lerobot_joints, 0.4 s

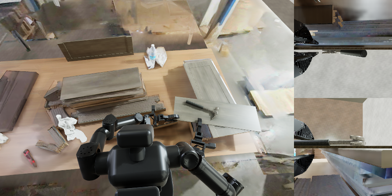R joints 50 -43 1 -122 -141 -37 38, 332 -469 146, 94 -33 0, 0 0 -100, 29. L joints -58 2 -100 -56 140 22 -30, 372 -304 146, 2 -100 0, 0 0 100, 30. Camera -175 -42 1289, 55 -3 -83, -8 -100 -2
{"right_j1.pos": 50.1, "right_j2.pos": -42.8, "right_j3.pos": 0.7, "right_j4.pos": -121.6, "right_j5.pos": -141.0, "right_j6.pos": -37.4, "right_j7.pos": 37.7, "right_grip.pos": 28, "left_j1.pos": -58.2, "left_j2.pos": 1.7, "left_j3.pos": -100.0, "left_j4.pos": -55.5, "left_j5.pos": 140.3, "left_j6.pos": 21.8, "left_j7.pos": -29.7, "left_grip.pos": 28}

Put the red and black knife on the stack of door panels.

{"right_j1.pos": 51.0, "right_j2.pos": -42.7, "right_j3.pos": 0.7, "right_j4.pos": -122.0, "right_j5.pos": -141.0, "right_j6.pos": -37.2, "right_j7.pos": 38.2, "right_grip.pos": 28, "left_j1.pos": -58.2, "left_j2.pos": 2.7, "left_j3.pos": -99.8, "left_j4.pos": -56.5, "left_j5.pos": 140.5, "left_j6.pos": 21.5, "left_j7.pos": -29.6, "left_grip.pos": 29}
